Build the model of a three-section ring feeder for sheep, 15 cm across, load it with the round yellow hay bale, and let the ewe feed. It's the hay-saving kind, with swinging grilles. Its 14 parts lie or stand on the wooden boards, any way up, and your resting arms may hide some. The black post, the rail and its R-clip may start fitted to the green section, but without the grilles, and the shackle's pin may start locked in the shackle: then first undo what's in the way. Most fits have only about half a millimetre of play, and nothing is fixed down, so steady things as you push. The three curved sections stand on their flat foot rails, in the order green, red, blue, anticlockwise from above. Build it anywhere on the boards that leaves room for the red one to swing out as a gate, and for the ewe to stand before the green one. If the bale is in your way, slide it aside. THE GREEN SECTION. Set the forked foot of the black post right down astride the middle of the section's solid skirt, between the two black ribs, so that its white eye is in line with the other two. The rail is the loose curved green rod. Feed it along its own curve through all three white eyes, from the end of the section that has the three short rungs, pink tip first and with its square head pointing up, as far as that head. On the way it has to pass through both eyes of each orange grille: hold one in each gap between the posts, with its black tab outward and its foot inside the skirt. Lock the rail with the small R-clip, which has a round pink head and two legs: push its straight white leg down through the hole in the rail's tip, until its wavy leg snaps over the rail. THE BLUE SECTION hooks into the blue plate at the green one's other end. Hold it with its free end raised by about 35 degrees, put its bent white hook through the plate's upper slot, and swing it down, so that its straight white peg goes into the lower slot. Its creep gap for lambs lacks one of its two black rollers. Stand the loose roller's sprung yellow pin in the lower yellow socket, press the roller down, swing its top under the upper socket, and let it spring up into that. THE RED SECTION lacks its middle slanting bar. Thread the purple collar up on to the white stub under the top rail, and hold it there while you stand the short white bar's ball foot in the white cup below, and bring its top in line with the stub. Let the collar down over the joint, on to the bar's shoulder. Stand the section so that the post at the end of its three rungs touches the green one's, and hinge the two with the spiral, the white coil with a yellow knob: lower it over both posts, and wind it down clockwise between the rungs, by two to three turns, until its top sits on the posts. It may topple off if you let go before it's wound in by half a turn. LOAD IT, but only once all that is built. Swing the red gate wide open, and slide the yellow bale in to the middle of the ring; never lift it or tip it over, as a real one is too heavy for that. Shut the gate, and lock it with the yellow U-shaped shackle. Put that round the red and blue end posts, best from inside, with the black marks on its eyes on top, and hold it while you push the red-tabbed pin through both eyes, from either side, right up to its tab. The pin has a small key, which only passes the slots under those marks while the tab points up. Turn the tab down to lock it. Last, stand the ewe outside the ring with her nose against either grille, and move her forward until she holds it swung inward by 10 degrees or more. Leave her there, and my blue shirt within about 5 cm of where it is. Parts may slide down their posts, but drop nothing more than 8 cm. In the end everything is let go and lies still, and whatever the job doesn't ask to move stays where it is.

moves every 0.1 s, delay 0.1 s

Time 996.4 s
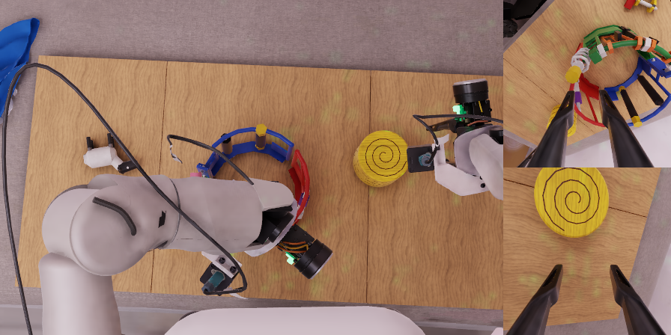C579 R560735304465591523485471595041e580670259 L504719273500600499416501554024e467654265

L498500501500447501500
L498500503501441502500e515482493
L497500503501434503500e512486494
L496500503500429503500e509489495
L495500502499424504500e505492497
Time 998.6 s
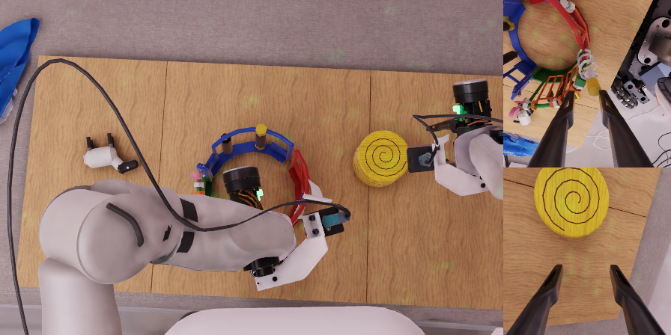C579 R560735304465591523485471595041e580670259 L504720270503600508527506404024e468650264

L501506495503496499500
L501504497502497500500
L501504498
L501505499
L500505500
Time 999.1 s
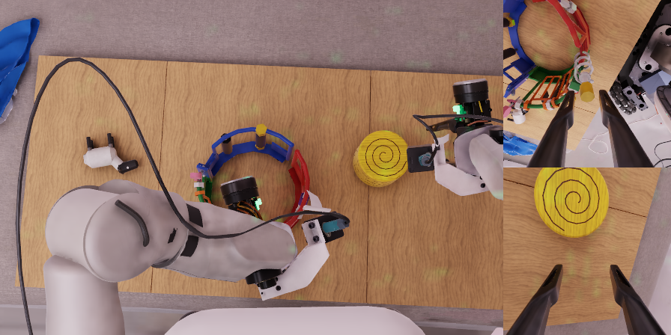C579 R560735304465591523485471595041e580670259 L505722268503599511532510406024e468651265

L499505501e497507502
L500504501e497507502
L500502500499500499476
L500501501500500500476
L500501500500500500489
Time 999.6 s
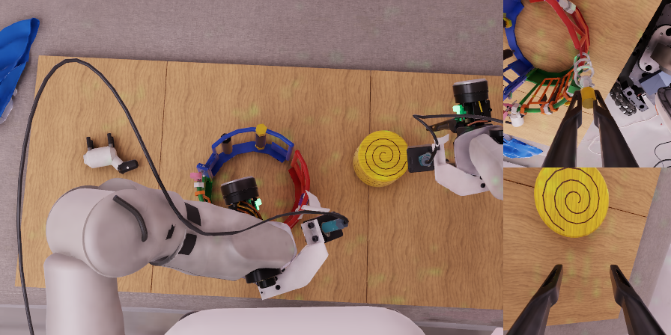C579 R560735304465591523485471595041e580670259 L505724269504599511531509406011e468653265

L500501500500500500490
L500501500500500500490
L500500501499500500490
L500500502497500501490
L500500503496500501490
L500499503497500501490
L500499503497500501490
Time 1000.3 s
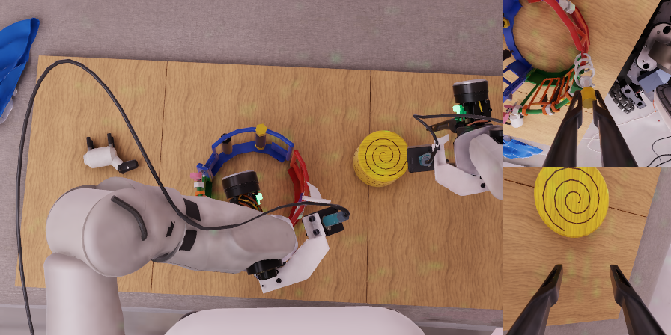C579 R560735304465591523485471595041e580670259 L505723269503600507531506405011e468653265

L500499503497500501490
L500499503497500501490
L500500502497500501490
L500500502497500501490
L501499502497500501490
